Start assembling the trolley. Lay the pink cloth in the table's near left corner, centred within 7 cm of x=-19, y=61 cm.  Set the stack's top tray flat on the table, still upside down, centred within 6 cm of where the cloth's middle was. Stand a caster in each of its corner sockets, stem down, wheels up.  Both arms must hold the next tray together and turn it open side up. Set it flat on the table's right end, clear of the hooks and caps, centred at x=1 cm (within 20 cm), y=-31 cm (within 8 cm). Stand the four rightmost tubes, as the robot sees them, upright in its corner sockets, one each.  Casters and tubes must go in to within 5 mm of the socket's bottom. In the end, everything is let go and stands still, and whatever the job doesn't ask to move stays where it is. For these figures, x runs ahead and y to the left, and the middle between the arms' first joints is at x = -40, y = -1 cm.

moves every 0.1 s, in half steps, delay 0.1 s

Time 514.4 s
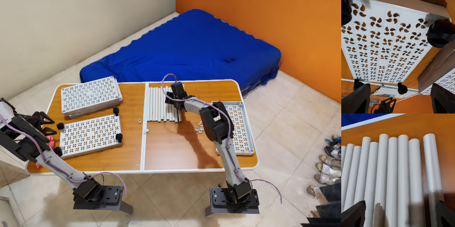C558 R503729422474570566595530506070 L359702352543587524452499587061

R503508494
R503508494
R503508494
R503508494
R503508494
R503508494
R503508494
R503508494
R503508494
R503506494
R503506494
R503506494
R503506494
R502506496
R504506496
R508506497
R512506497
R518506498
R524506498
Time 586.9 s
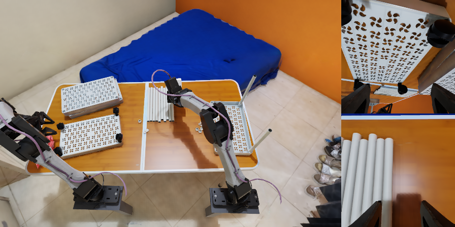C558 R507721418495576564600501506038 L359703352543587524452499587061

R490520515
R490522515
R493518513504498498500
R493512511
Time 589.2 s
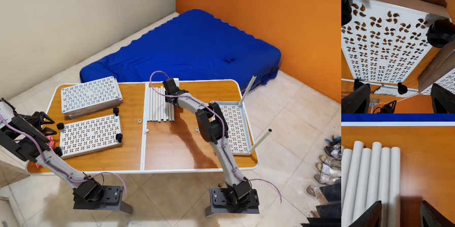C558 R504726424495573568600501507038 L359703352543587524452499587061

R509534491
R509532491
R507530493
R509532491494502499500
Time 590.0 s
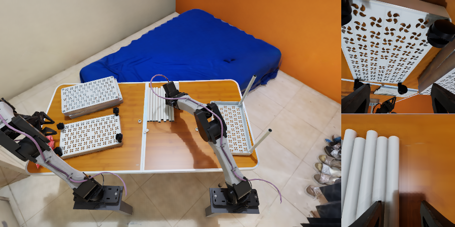C558 R504731424495574567600500507038 L359703352543587524452499587061

R507514493
R507514493
R507514493
R507514493
R507510493
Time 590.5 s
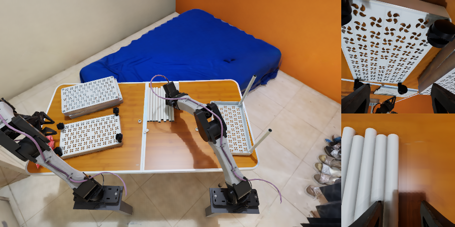C558 R505732423496574567600500507038 L359703352543587524452499587061

R505508494
R505508494
R502504496
R502504496
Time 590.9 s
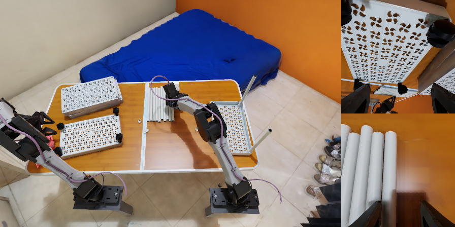C558 R505733423496574567600500506038 L359703352543587524452499587061

R500504496
R500502496
R502504496
R500504496
R500502496
R500502496
R500502496
hold
R497492506
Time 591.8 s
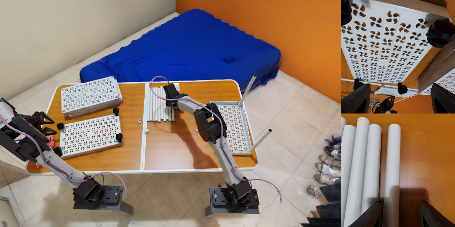C558 R506734422497576565600499506038 L359703352543587524452499587061

R497490508
R497490508
R497490508
R497490508
R497490508
R497492508
R497492506
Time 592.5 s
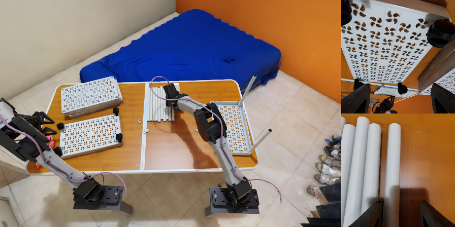C558 R505734422496576565600499506038 L359703352543587524452499587061

R500494504
R500496504
R500496502
hold
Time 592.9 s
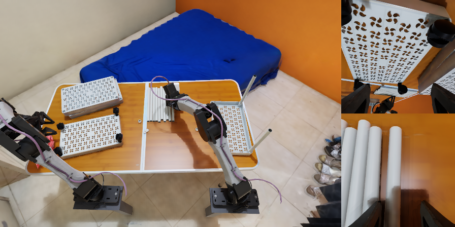C558 R505734422496575566600500506038 L359703352543587524452499587061

hold
R504498502
R506500505502498502500
R510502505
R512508501
R514512497498498500500
R516510498
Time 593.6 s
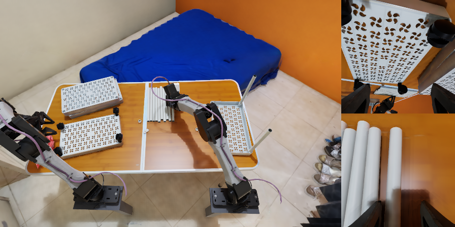C558 R505735423495574567600501506038 L359703352543587524452499587061

R512504499
R510502499
R508500499
R506500497
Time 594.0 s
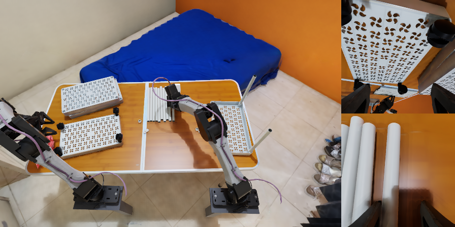C558 R506736423495575566600501506038 L359703352543587524452499587061

R506498497
R506498497
R506498497
R506498497
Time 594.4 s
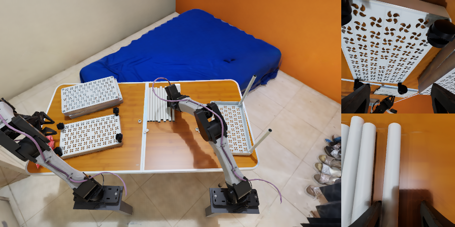C558 R506736423495574567600501507038 L359703352543587524452499587061

R506498497
R506498497
R504498496
R505498494
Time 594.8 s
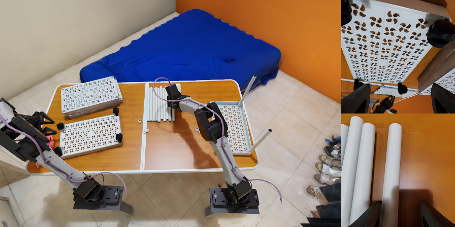C558 R507736423494574567600501508038 L359703352543587524452499587061

R502498496
hold
hold
hold
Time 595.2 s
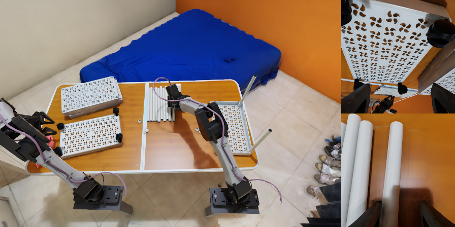C558 R507736422495575566600500507038 L359703352543587524452499587061

hold
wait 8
R498498500500500500463
R498498500500500500463
R498498502500502500485
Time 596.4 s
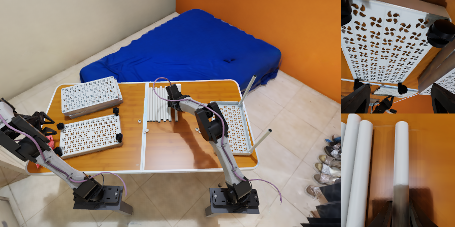C558 R508736422495575566600500507015 L359703352543587524452499587061

R498498502500500500486
R498498502500500500486
R498500504502500500486
hold
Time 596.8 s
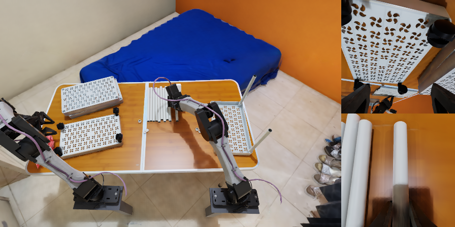C558 R508736422495576565600500507015 L359703352543587524452499587061

hold
R500500504
R500500504
hold
hold
R500498504
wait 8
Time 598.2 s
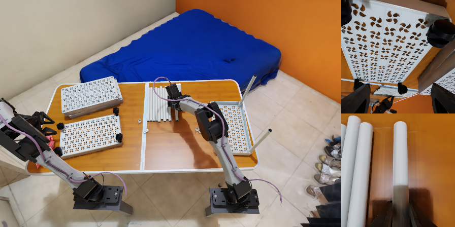C558 R508735422495575566600500507015 L359703352543587524452499587061

hold
R507462491495496491490
R516424484489492485490
R522416484490486479490
R527412487494482475490
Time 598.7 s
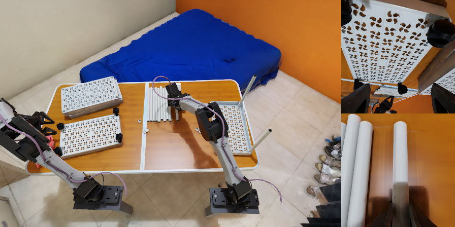C558 R508733422497577564600497509015 L359703352543587524452499587061

R531424489497480474490
R537442490497480474490
R545454489493474467490
R554454487492470461490
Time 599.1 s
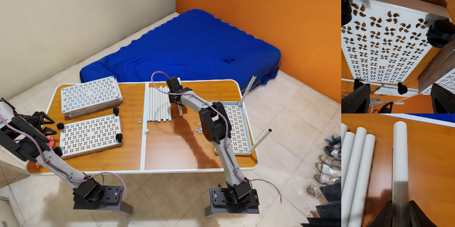C558 R511724422499578563597487518015 L359703352543587524452499587061

R558452486492466457490
R560450486490464457490
R560452484488462457490
R560458480487462454490
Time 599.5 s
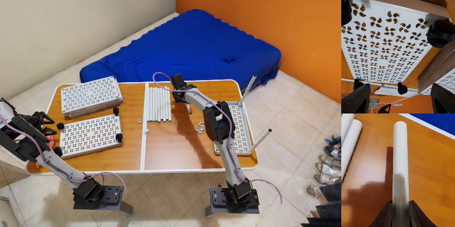C558 R518721421504579561591472531015 L359703352543587524452499587061

R560460480485460454490
R560458480484460456490
R560456480484460456490
R560454480484460458490
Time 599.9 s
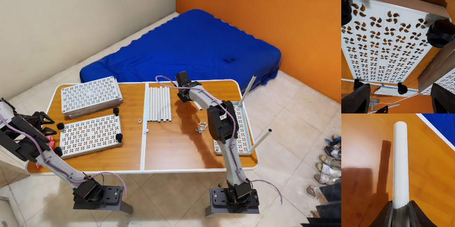C558 R527718420511582556574456550015 L359703352543587524452499587061

R560452480482458458490
R559454478480458460490
R559454478478458460490
R561456476476458459490
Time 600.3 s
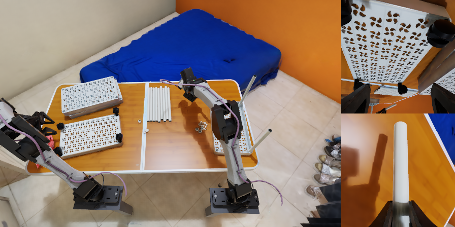C558 R536714420517584552554448566015 L359703352543587524452499587061

R561456474476458461490
R561460472474458461490
R561460470472456463490
R559460470472456463490
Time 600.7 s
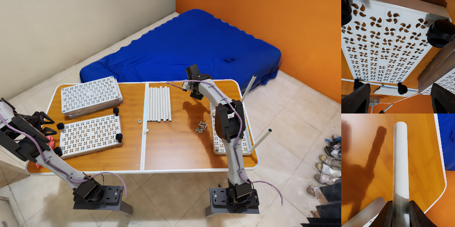C558 R544711419523585547531448579015 L359703352543587524452499587061

R559460470469456465490
R560462468469456465490
R560462468467456466490
R562468464465456466490
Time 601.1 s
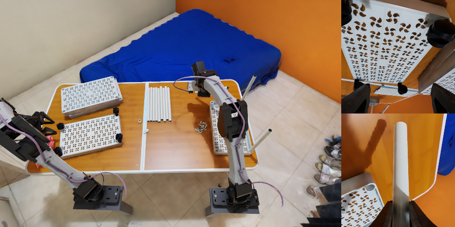C558 R552707418528586543507454588015 L359703352543587524452499587061

R560468464463456468490
R560472462461456468490
R558476468463456470490
R553486471465460472490
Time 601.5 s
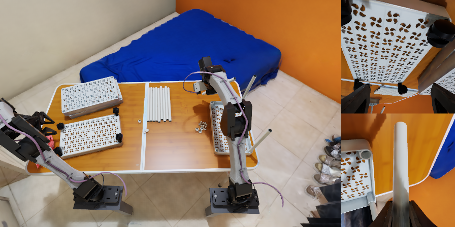C558 R560702418532586539487463592015 L359703352543587524452499587061

R541498472468468479490
R529516473471478485490
R521534472473484489490
R515546473475488491490
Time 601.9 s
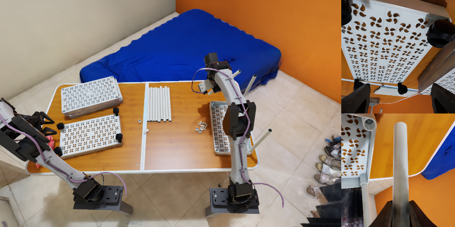C558 R566696418535586538470472591015 L359703352543587524452499587061

R515550473477492492490
R517554474477494494490
R517556474477494494490
R516554478479494494490
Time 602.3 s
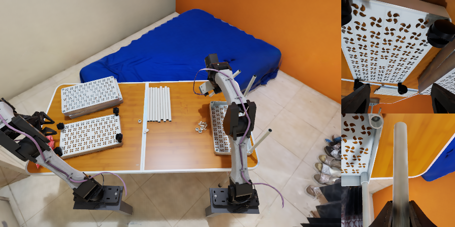C558 R568698417536586536465476591015 L359703352543587524452499587061

R514550477480496496490
R510546477482496496490
R508542477482498496490
R506538477482498496490
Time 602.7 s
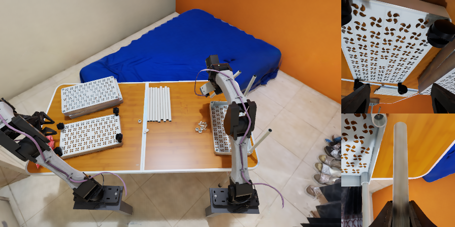C558 R569700417536586536464478591015 L359703352543587524452499587061

R506532479484498498490
R506532479484498498490
R506532479484498498490
R504528480486498499490
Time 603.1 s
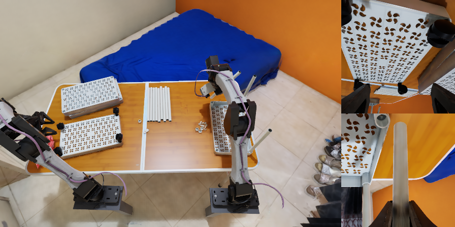C558 R569701416537587534463480591015 L359703352543587524452499587061

R501520486490500499490
R499508492
hold
R496496500
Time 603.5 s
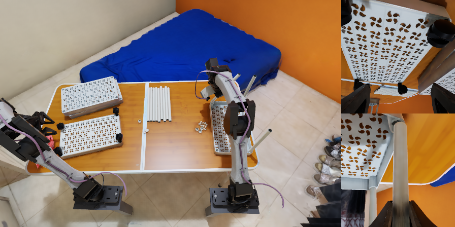C558 R570705414538588529463485592015 L359703352543587524452499587061

R496496502
R496496502
R498496502
R498496502
R498496502
R498496502
R500496502
R500496502
R500496502
R500496502
R500496502
R500496502
R500496502
R502494502
R504494500
R504498500
R504502500
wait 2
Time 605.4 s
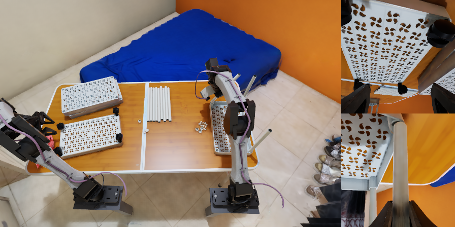C558 R570705414537588529463485592015 L359703352543587524452499587061

hold
R504498498
R504496498
R502494498
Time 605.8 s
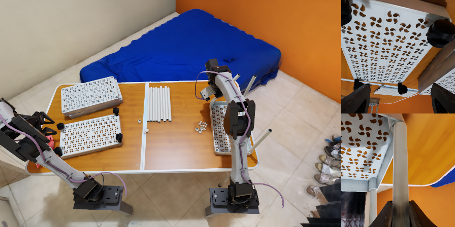C558 R570706414537588529463486592015 L359703352543587524452499587061

R502494498
R500492500
R500492500
R500492500
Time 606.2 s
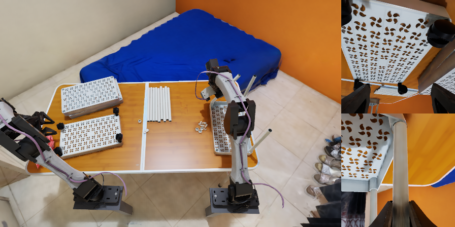C558 R570706414537588529463486592015 L359703352543587524452499587061

R500492500
R500494500
R500494500
R500494500
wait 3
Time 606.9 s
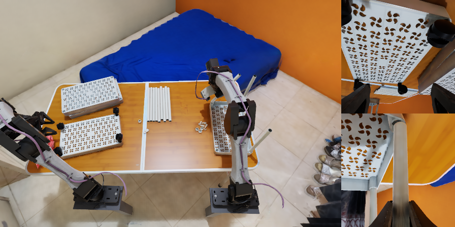C558 R570705414537588529463485592015 L359703352543587524452499587061

hold
R500502500
R502506500
R502508500
R502510498
R502510498
R502508500
R502508500
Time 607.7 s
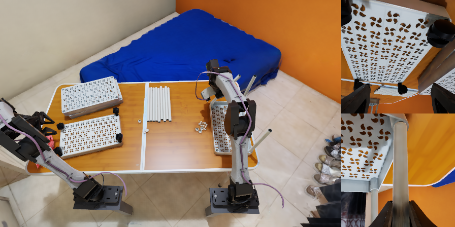C558 R571707414537588529463485592015 L359703352543587524452499587061

R502510498
R504510498
R506508499
R506508499
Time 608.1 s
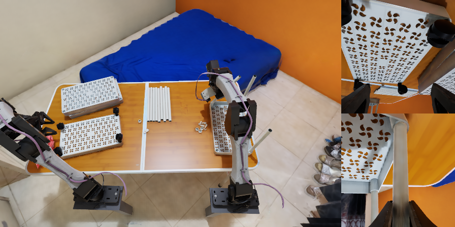C558 R571707414537588530464484592015 L359703352543587524452499587061

R506508499
R504506498
R504506498
R504506498
R504506498
R504506498
R504506498
R504506498
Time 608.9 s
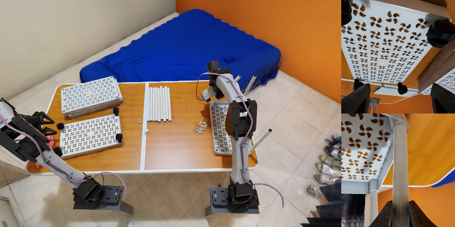C558 R571707414537588530463484592015 L359703352543587524452499587061

R504506498
R504506498
R504506498
R504506498
R502506498
R508508499
R512510497498502496490
R509506495498504484490
R503500492497504472490
R491498493496504461490
R479500494496504457490
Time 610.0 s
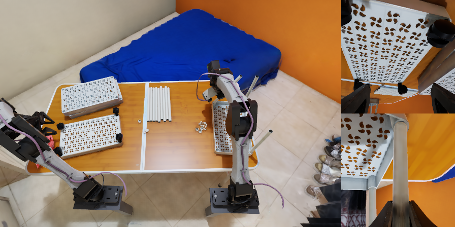C558 R574706413543585530464486592015 L359703352543587524452499587061

R460502498497502455490
R456502497497500453490
R456504497498500460490
R460506498499500466490
